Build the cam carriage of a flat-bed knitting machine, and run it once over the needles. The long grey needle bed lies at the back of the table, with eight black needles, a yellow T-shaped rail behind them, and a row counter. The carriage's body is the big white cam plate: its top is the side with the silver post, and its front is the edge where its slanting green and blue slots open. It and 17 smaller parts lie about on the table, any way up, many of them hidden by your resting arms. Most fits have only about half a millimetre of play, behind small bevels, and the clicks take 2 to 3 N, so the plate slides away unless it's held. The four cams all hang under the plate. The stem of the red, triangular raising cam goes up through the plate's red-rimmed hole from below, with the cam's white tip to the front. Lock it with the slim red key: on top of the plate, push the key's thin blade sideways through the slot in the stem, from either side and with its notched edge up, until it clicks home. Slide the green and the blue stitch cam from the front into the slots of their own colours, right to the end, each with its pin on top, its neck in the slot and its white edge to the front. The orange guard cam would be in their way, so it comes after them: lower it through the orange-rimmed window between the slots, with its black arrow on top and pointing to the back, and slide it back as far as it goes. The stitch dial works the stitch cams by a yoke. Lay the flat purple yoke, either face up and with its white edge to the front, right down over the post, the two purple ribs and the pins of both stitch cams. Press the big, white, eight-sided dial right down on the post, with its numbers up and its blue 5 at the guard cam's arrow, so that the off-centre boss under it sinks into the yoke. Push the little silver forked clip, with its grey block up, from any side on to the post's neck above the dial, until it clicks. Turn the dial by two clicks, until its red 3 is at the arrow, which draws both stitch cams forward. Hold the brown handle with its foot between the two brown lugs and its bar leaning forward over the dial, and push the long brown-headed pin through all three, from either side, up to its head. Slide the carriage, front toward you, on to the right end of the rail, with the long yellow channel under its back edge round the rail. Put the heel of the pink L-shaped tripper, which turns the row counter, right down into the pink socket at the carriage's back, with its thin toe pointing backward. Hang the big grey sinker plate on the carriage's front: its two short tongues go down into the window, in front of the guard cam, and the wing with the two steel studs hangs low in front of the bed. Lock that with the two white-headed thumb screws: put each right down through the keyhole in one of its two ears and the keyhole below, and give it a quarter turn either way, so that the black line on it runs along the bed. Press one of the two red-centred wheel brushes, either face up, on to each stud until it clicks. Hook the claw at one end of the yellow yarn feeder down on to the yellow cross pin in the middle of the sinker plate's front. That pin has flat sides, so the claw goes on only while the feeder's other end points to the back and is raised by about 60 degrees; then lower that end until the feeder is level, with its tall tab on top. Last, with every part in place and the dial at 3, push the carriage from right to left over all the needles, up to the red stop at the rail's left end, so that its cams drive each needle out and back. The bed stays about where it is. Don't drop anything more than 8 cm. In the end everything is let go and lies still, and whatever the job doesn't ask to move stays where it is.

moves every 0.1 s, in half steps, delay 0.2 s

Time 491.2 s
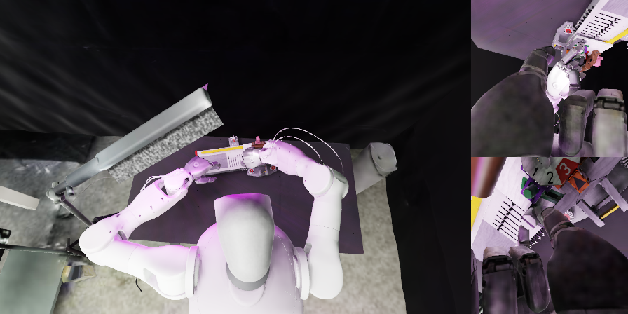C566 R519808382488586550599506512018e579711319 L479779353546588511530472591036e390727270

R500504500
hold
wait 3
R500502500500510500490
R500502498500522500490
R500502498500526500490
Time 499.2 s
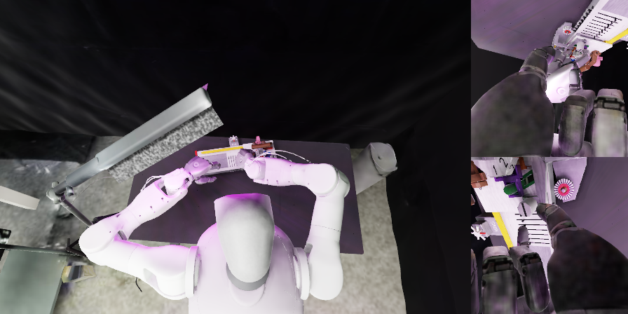C566 R516803378528585545576509436030e580707318 L479779353546588511530472591036e390727270

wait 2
R510486503498506500500e504488498
R535454512494518500500e515460491
R557418517490528501500e525432481
R563400511490532503500e530418472
R554406503490530505500e528426469
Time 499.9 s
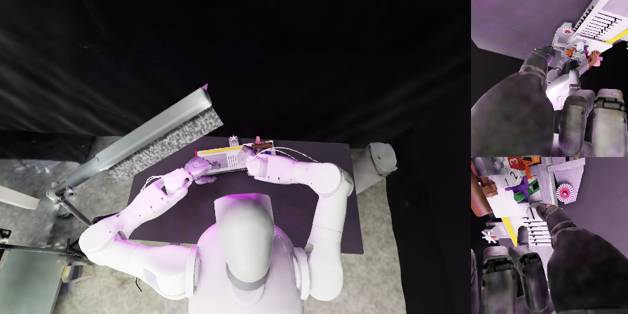C566 R521796379532586539570507429030e582702317 L479779353546588511530472591036e390727270

R534438498492520504500e519452477
R514476499498508502500e509482490
R502496498
hold
hold
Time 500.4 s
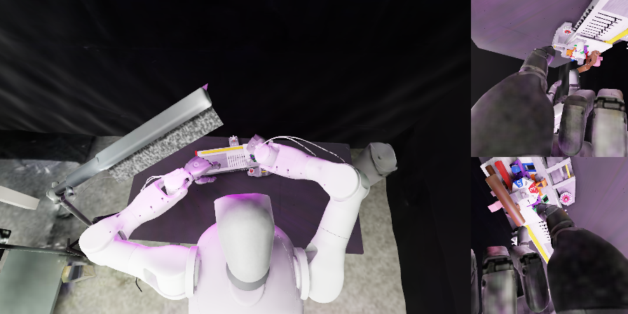C566 R531780380535589528556504417030e587689312 L479779353546588511530472591036e390727270

hold
R504502502498502500500e500500500
R516512503496510502500e500502500
R534524502494520504500e500502502
R548532505492528506500e498502502
R562538507490536505500e498504502
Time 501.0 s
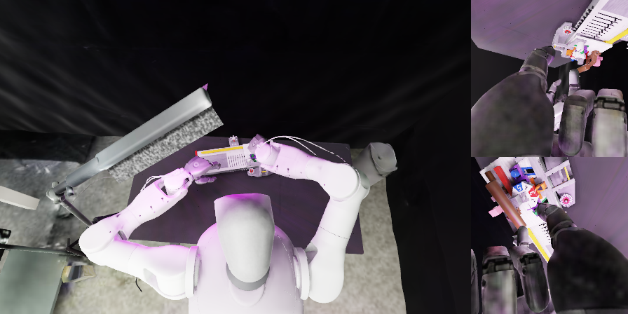C566 R533782380536590524551503414030e587689312 L479779353546588511530472591036e390727270

R574542506490544507500e498506504
R586542505492550508500e500506502
R596540505492554506500e498506504
R602538503494558504500e496508504
R606534502498560502500e498508504
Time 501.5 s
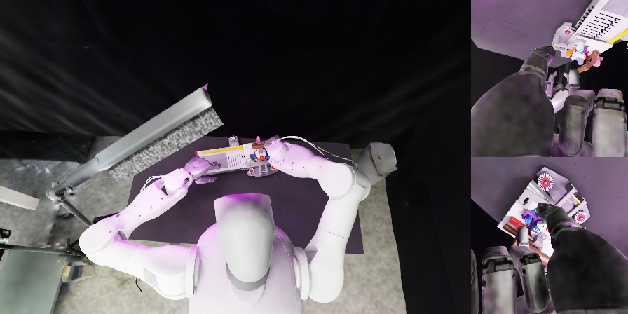C566 R552792382534594501513496401030e586690312 L479779353546588511530472591036e390727270

R606528500498560502500e498508504
R604522498500558500500e498508504
R598516495502554498500e498506504
R591512491504550498500e498506502
R579508492504544498500e498504502
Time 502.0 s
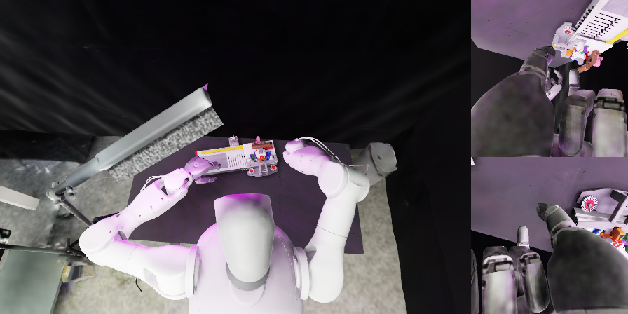C566 R580800382527595482458494409030e586692313 L479779353546588511530472591036e390727270

R562504493504536498500e498504502
R544502494504524496500e500502502
R526500495502514498500e500502500
R510500499e500500500
hold
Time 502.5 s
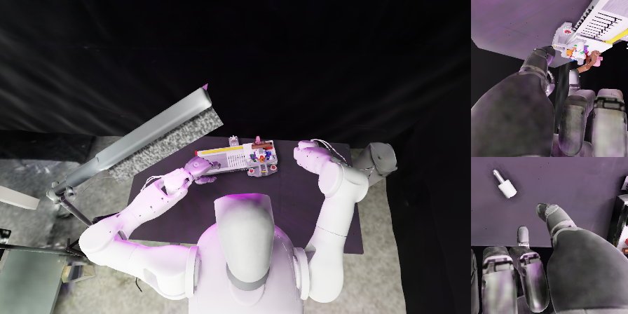C566 R597801380522595477431498428030e586693314 L479779353546588511530472591036e390727270

hold
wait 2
R516524499500510500500e498520508
R550574497504534502500e493566520
R573608490510548501500e491600524
R559590487508538498500e493584516
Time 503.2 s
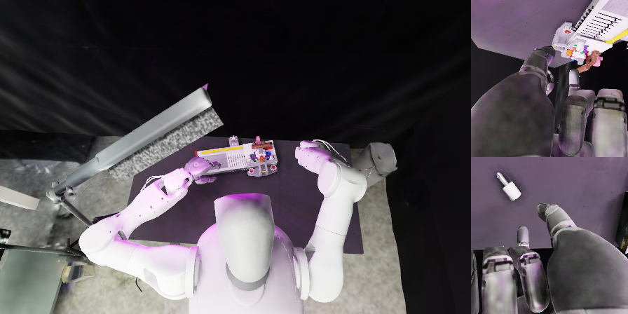C566 R601806380519595476424498435030e585696315 L479779353546588511530472591036e390727270

R524540493502516498500e496538506
R504506500
hold
hold
hold
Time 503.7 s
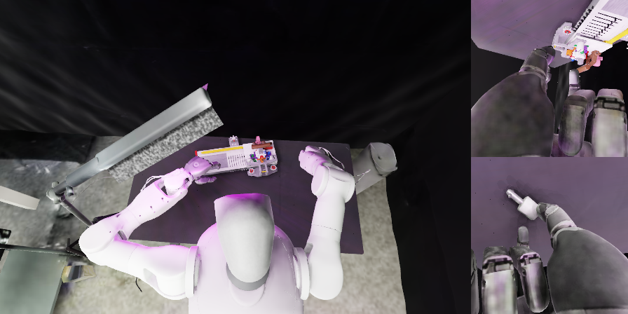C566 R610820379514596477412501452030e584710318 L479779353546588511530472591036e390727270

R500504500500502500507
R500508500500506500507
R498508498498508500500
R498508500
R500508500500504500500
R500508498500506500500e470510506
Re466506508
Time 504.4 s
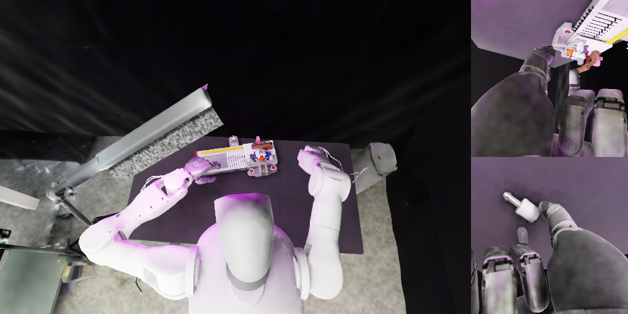C566 R610821379513596475410501456036e581712318 L479779353546588511530472591036e390727270

R498504502
R500506500
R500506498
R500506498e478508503
R502508498e474510505
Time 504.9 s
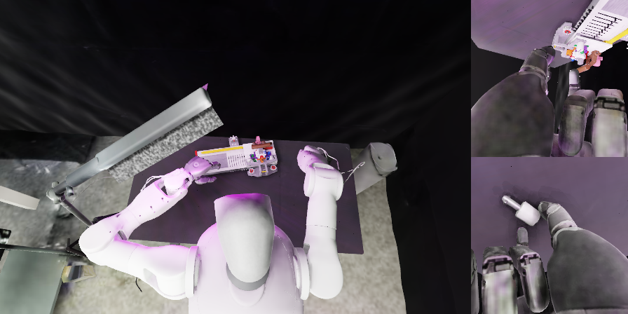C566 R610823379513596475409501458036e577714319 L479779353546588511530472591036e390727270

R500506500
R500506498
R500504500500500500463
R500502500500500500463
R500500500500500500485
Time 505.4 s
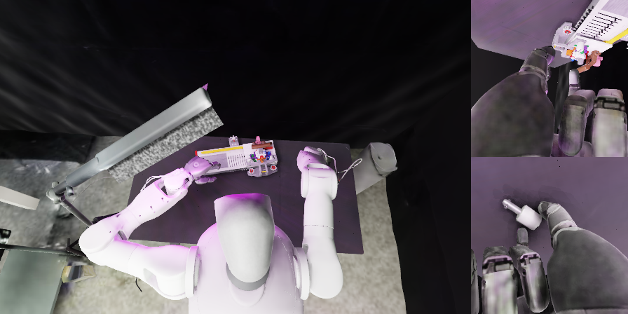C566 R610824378513596475409501458027e574715320 L479779353546588511530472591036e390727270

R500500500500500500485
R500500500500500500485
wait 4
R492490502504500504490
R486480503508498506490
R484476505510496507490
R484478503510496509490
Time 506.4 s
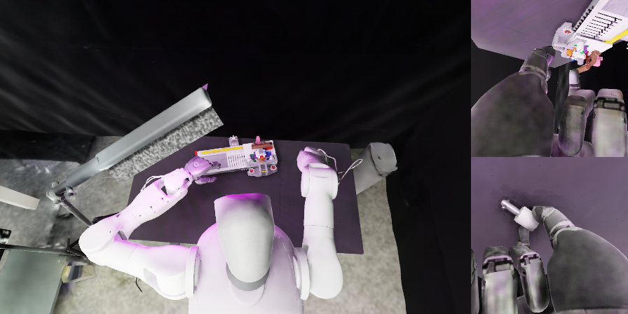C566 R609823378511597477409500458018e574713320 L479779353546588511530472591036e390727270

R484476505510496509490
R486478505510498509490e492470498
R484480505512498509490e492472498
R482478505512496509490
R480478505512496509490
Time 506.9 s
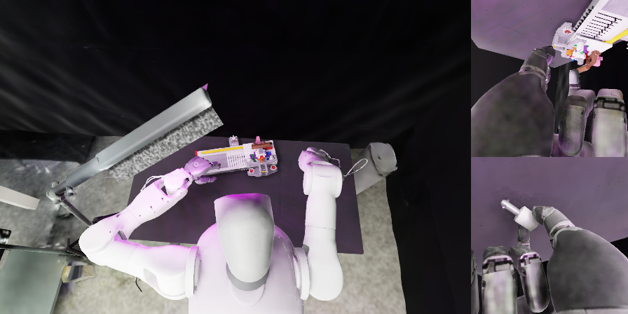C566 R605817379504599485411497455018e574704319 L479779353546588511530472591036e390727270

R480480505512496509490
R482480505512496509490
R482480505513496511490
R480482505513496511490
R478482503511496511490
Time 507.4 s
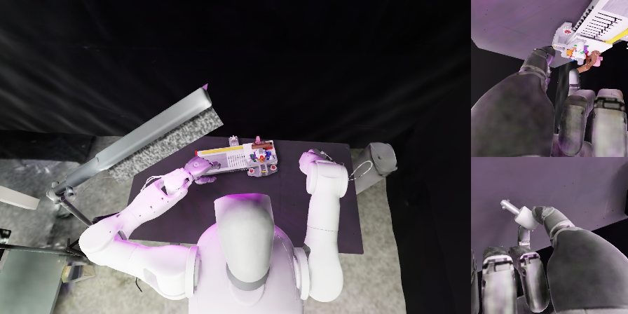C566 R600812380496600496413495451018e575697317 L479779353546588511530472591036e390727270

R478482505511496511490e529480488
R484484505512496509490e529486490
R484486503512496509490
R480484505513496511490
R478484505513496511490
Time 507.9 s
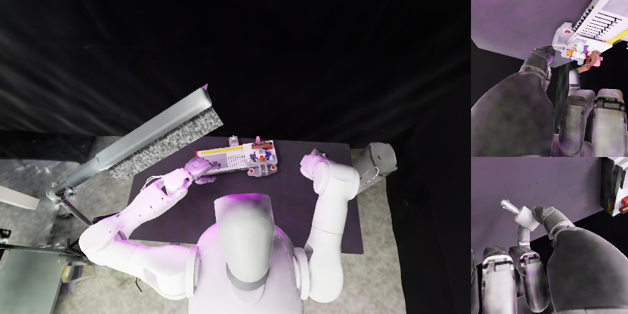C566 R594808381487599507416492447018e580692315 L479779353546588511530472591036e390727270

R478484505513496511490
R486488503510498509490
R486490503510498509490
R478488505513496511490
R476486505513496511490
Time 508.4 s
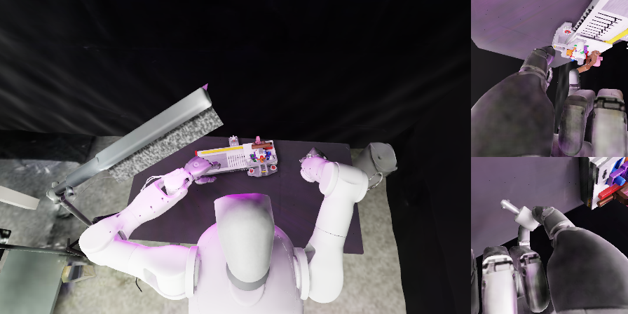C566 R589804382477596517418491443018e585689313 L479779353546588511530472591036e390727270

R476486505513496511490
R486492503510496507490
R488494503510496509490
R480490505513496511490
R476490505513496513490
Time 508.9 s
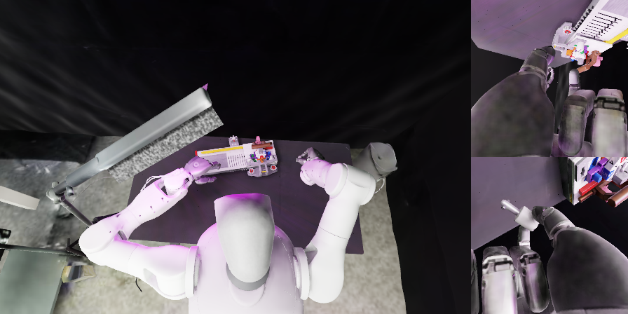C566 R584801383468591526422490439018e589689311 L479779353546588511530472591036e390727270

R476490505513496511490
R478492503513496511490
R476494505515494513490
R474494505515496513490
R478494503513496511490
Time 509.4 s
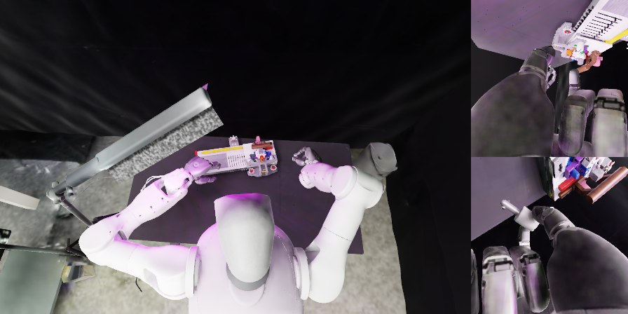C566 R577798384457583535426490434018e595691310 L479779353546588511530472591036e390727270

R478496503513496513490
R476496505515496513490
R476496505515496513490
R480498505513496511490
R480500505513496511490
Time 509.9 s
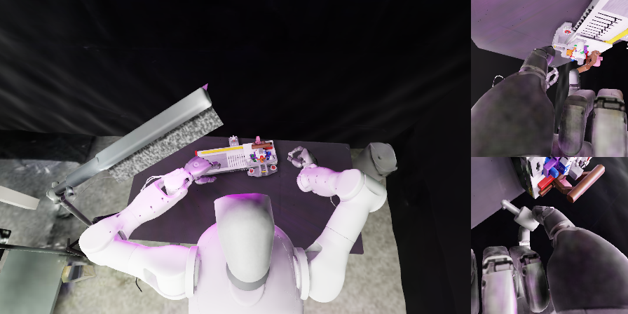C566 R570797385446572544430491430018e601698308 L479779353546588511530472591036e390727270

R476500505515494513490
R476502503515494513490e533548486
R480502503511496511490e533546484
R486502503510498509490
R484502503512498509490
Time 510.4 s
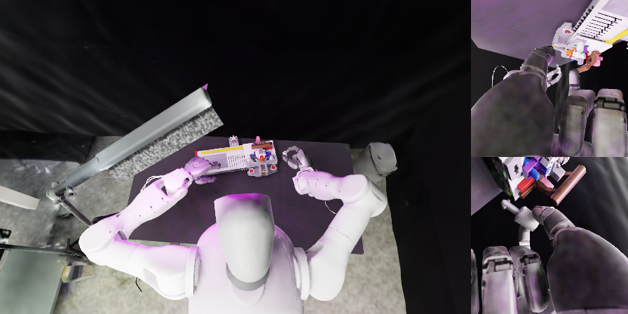C566 R564797386436559549435493425018e606708307 L479779353546588511530472591036e390727270

R482504503512498509490
R486504503510498509490e521544483
R488504503508496506490e523544479
R494504502508498506490
R492502500
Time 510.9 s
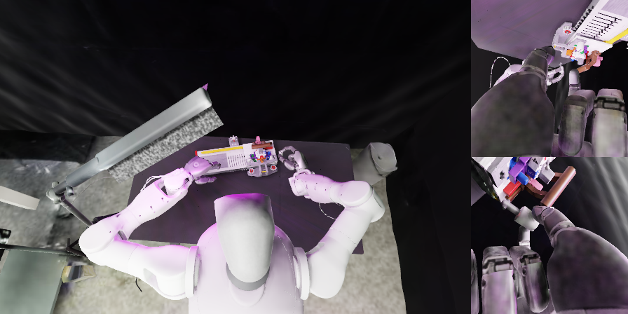C566 R559797387431549553437495422018e610717304 L479779353546588511530472591036e390727270

R494504502504500502490
R492502504504500504490e511530487
R492504502504498504490e515536481
R498506500504500504490
R494504500504500502490
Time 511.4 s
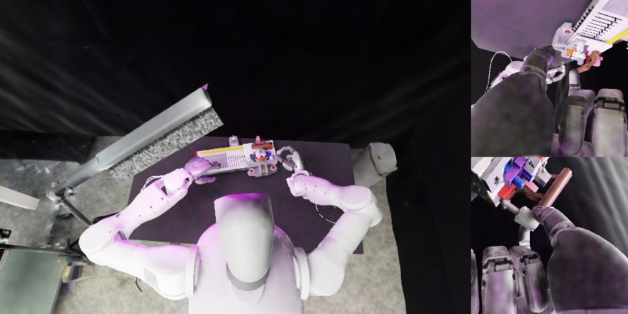C566 R557798387428544554439496421018e612724302 L479779353546588511530472591036e390727270

R494504502504498502490
R494502502504498502490e507528486
R494502502504498504490e509532482
R500506502
R494504500504500502490
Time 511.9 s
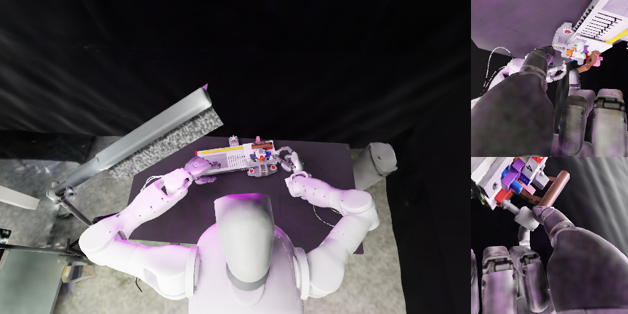C566 R555799387426540554440497420018e613730299 L479779353546588511530472591036e390727270

R492502500506498502490
R494504502504498502490e505530484
R494502502504500504490e507532480
R500504500
R496502500504498502490
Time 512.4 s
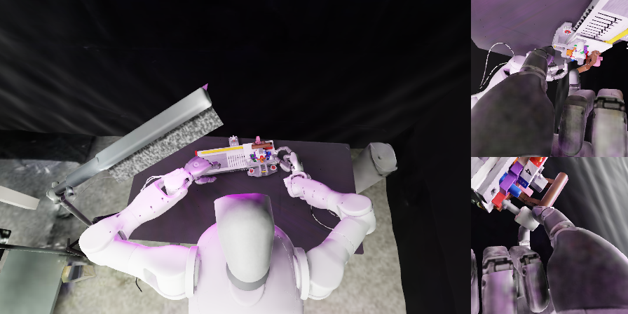C566 R553800388424536555441498420018e614736297 L479779353546588511530472591036e390727270

hold
Re502510492
Re502508492
hold
hold
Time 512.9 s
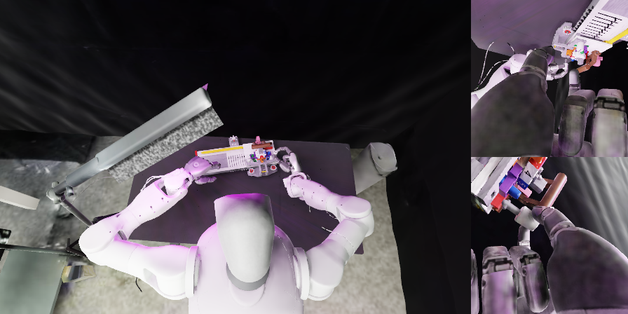C566 R553800388424534555441499419018e614739296 L479779353546588511530472591037e390727270

hold
hold
hold
hold
hold
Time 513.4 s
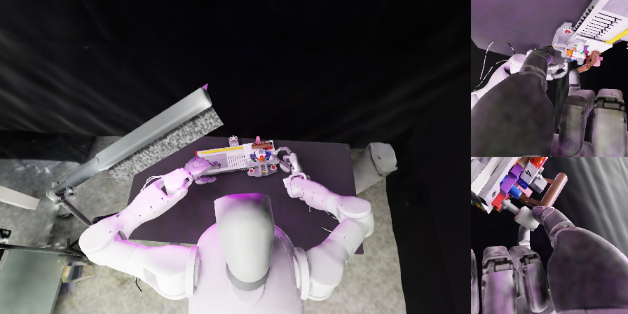C566 R553800388424534555441499419018e614739295 L479779353546588511530472591037e390727270

R479492489491496510490e506500494
R430468462477484527490e519500479
R399442438470472534490e528500467
R423444448479474525490e524500471
R469474476491488510490e511500487
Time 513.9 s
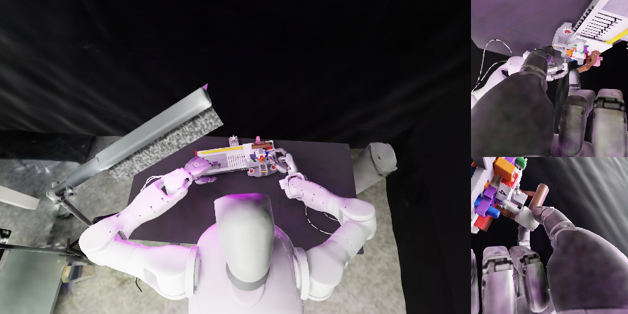C566 R543795382415529544450482416018e616739293 L479779353546588511530472591037e390727270

R496496496
hold
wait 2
R488496491498496504490e500504496
R463488472491486510490e503510488
R437474447485474513490e507518478
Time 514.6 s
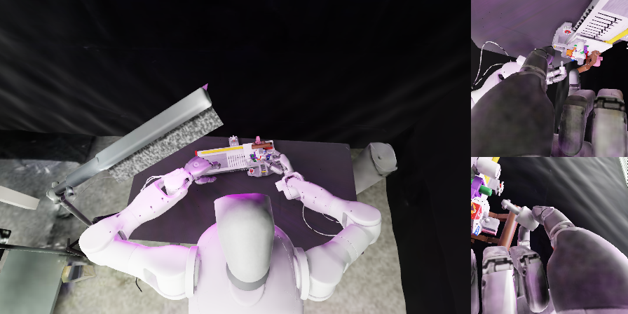C566 R535790377410525535459472413018e619740289 L479779353546588511530472591037e390727270

R424460426483464515490e510522470
R429452414485460511490e512522467
R441450411488460505490e512520465
R458456418492462498490e510516466
R475468435498470494490e509512472
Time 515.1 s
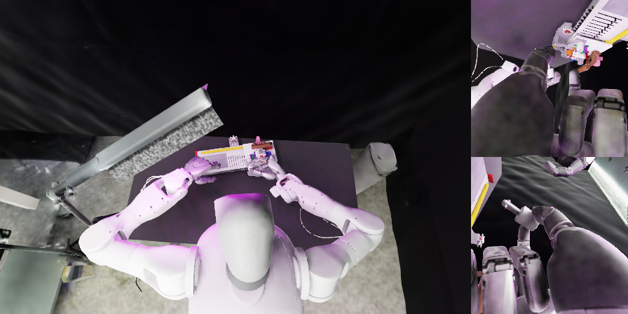C566 R518781359402518504489458410018e621744283 L479779353546588511530472591037e390727270

R488484461500482496490e505506482
R497494484500494498490e502502494
hold
hold
hold
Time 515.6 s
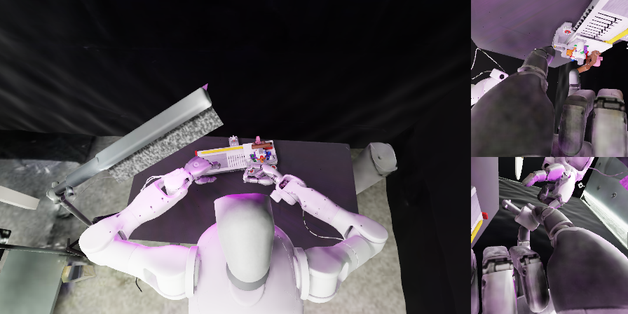C566 R514775347403520485505456410018e622746278 L479779353546588511530472591037e390727270

hold
L504500496498502498500e500502500
L517498487491502489500e502510500
L533494476483500477500e504520496
L546490466476500467500e504528494
L550482459470502460500e507534490
L550472457466500454500e507540484
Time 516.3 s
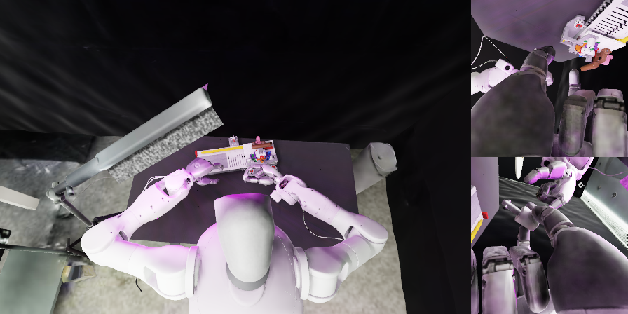C566 R514775347403520485505456410018e622746278 L484777349557582503527477593037e391730270

L544464460465498448500e509544476
L532458466465496444500e510544470
L517452473465492444500e508542464
L503452484467490446500e508538460
L490456491471488450500e508532458
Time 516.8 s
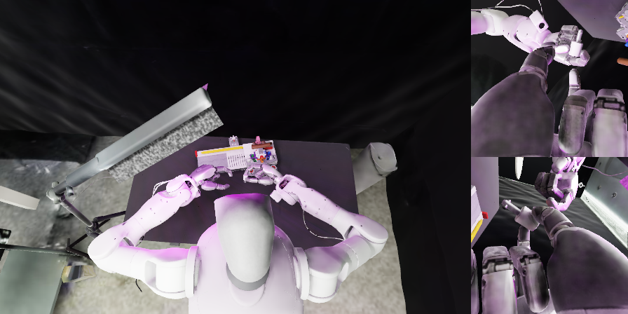C566 R514775347403520485505456410018e622746278 L495767340588545485519496598037e393740264

L478460497474488455500e508526458
L474468501480488463500e506520462
L476478503485490473500e505514472
L484488503491494483500e503508484
L494496500496498494500e500502494
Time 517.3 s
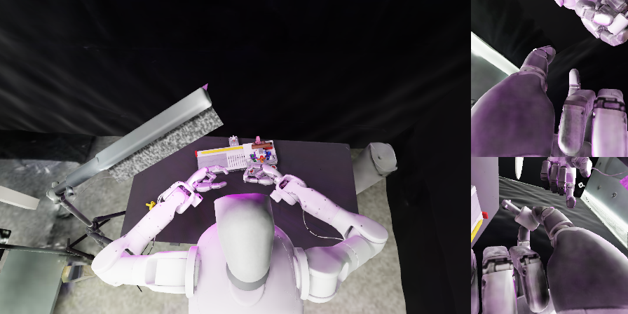C566 R514775347403520485505456410018e622746278 L491756339599502489510513599037e395747254

hold
hold
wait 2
L502504502498500498500e504508500
L506516508494494492500e516526495
L511530515491488485500e531548490
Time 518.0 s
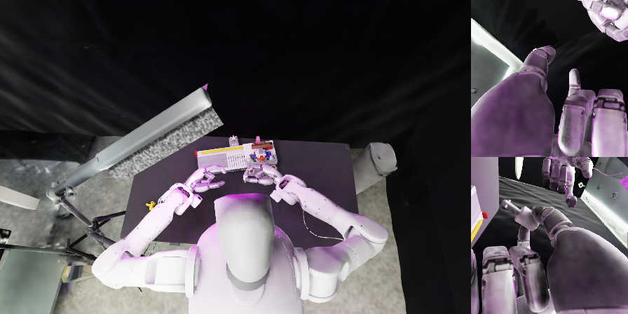C566 R514775347403520485505456410018e622746278 L489755339600497491509516598037e396749252

L517546519487486479500e547566482
L527558519483482475500e565578477
L535564516480480471500e578580472
L544566510476480471500e586574469
L552564505475482473500e592564467
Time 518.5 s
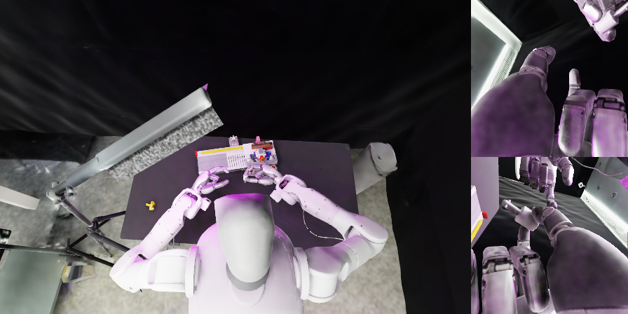C566 R514775347403520485505456410018e622746278 L494766343598479506500526597037e407763248

L554560501477484475500e590552467
L550548497481486479500e582540472
L542534496485490483500e563526477
L526520497491494489500e539514488
L510506499e514504495
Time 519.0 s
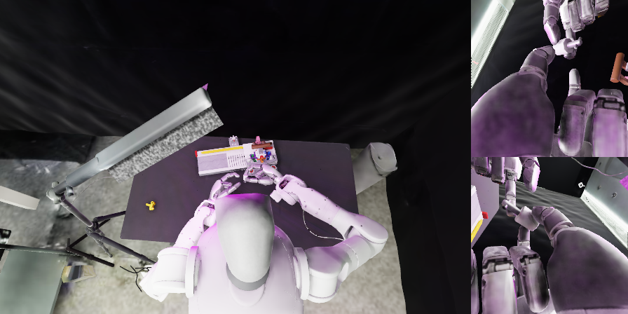C566 R514775347403520485505456410018e622746278 L506781344589461526494546589037e428777240

hold
hold
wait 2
L506498500502496506492
L508494502501492510492
L508494502500494506492
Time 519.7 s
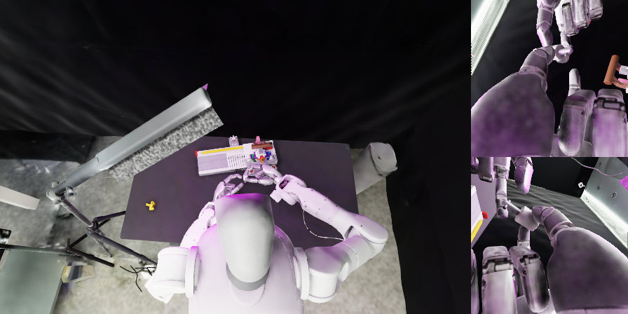C566 R514775347403520485505456410018e622746278 L508783344587460529493548588036e433779239

L508496502500496502500
L508498502
L506498500500498502500
L506498502500498504500
L506498502
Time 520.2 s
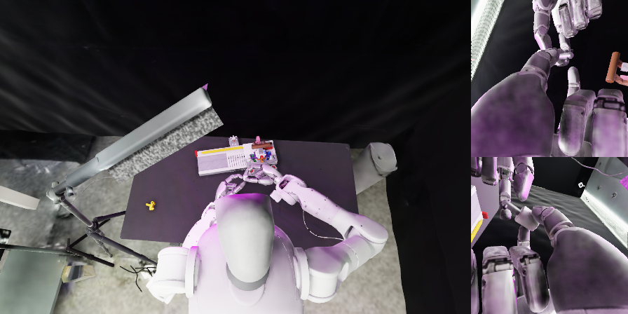C566 R514775347403520485505456410018e622746278 L510781345587464533487547587026e434779239

L506496502
L506496502
L506498502
L508498502
L508498502
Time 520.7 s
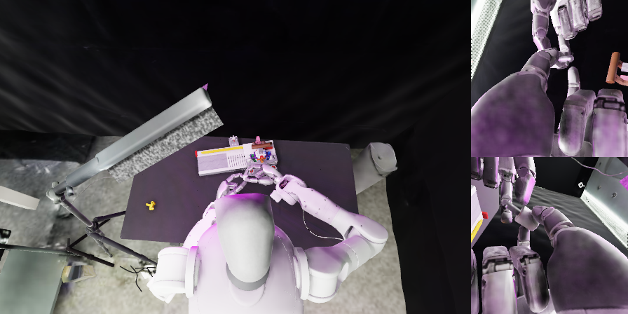C566 R514775347403520485505456410018e622746278 L512781345587465533486547587026e434780239

L504498500500500500475
L500500500500500500475
hold
hold
hold
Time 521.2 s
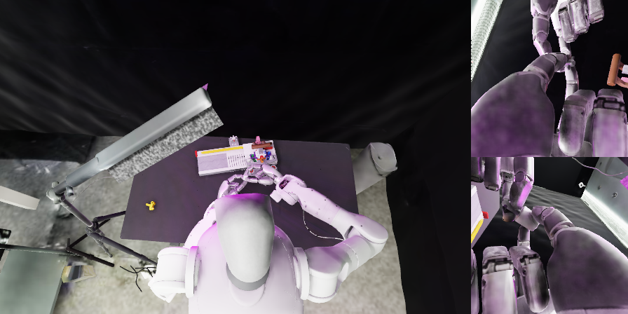C566 R514775347403521485504456410018e622746278 L513780345587465533486547587005e435780240

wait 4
R500500500500500500523
R500500500500500500523
R500500500500500500517
L502498498
hold
hold
hold
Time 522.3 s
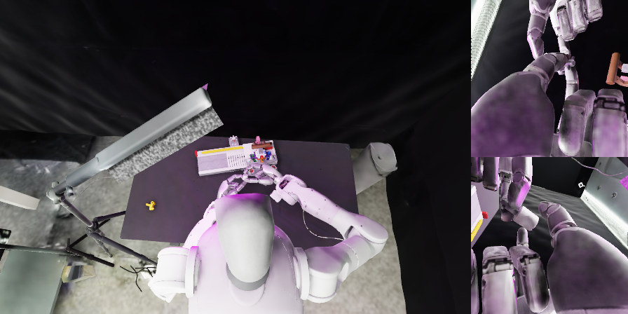C566 R514775347403520485505456410036e623746278 L513781346587465534485547587005e435780240

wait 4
R510498503e504496496
R532494506e513486489
R536494506e515484487
R520496505e506492492
R504498502
hold
hold
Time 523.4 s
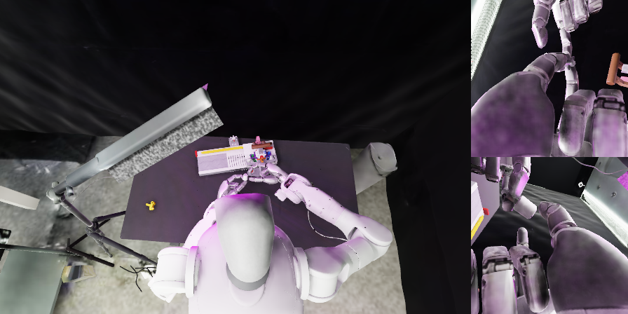C566 R519774348403521485505456410036e625744276 L513781346587465533485547587005e435780240

hold
R512508501504500496500e504496496
R540526506515500481500e513486487
R571544512526502463500e521474477
R595552513531502454500e526466469
R606550512531500452500e526464467
R594542509524498459500e520468471
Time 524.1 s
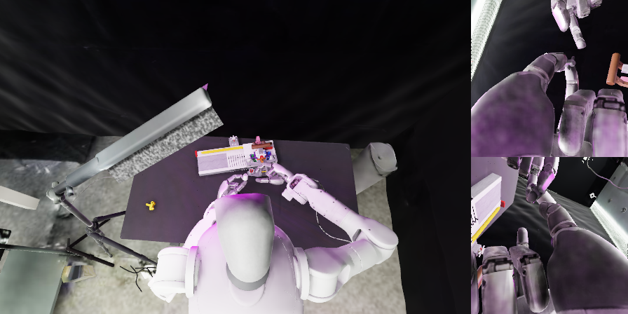C566 R530781350409540490497469405036e628741273 L513781346587465533485547587005e435780240

R562526505513498473500e511480483
R524508501507498488500e504492492
R504500500
hold
hold
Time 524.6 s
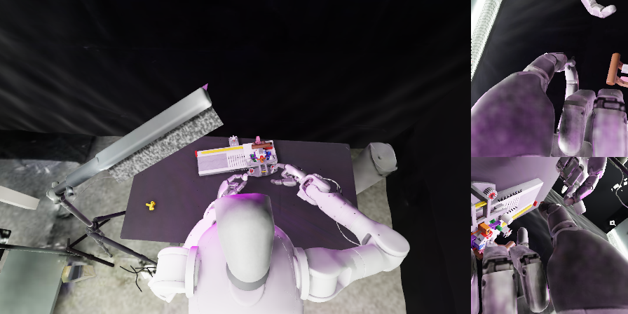C566 R546788351423563497492485401036e631735268 L513781346587465533485547587005e435780240

hold
L508498498500504500498e496500508
L524496495502518500498e482498529
L541496490502536500498e467492556
L543500484500550500498e452484580
L531506484498556504498e443472593
L509510486495556510498e437456599
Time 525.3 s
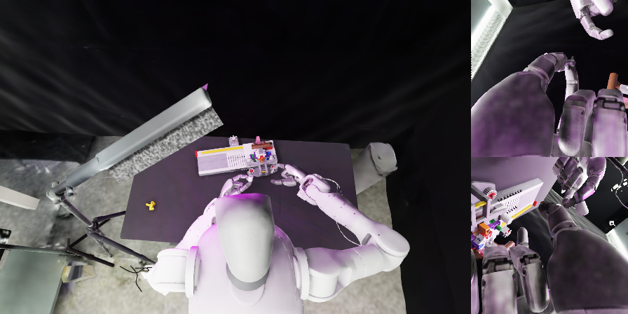C566 R546788351423563497492486401036e631735268 L519780343592464515503546589005e430778248

L482512493493552512498e437444595
L456508506493544514498e439434583
L437502515491536514498e446432569
L431496520491526512498e455436552
L441492521494516508498e466448534
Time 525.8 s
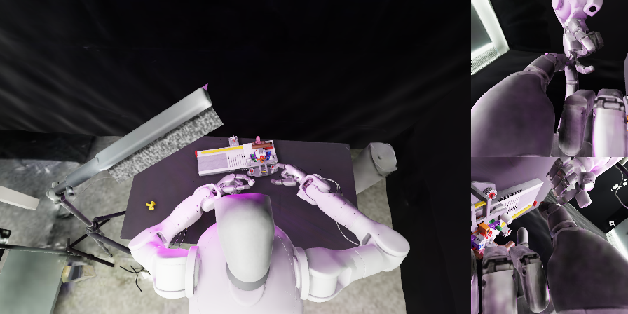C566 R546788351423563497492486401036e631735268 L517782341592471473539554575005e415766271

L461492514498508504498e481468519
L484496507e492488506
L496500502
hold
hold
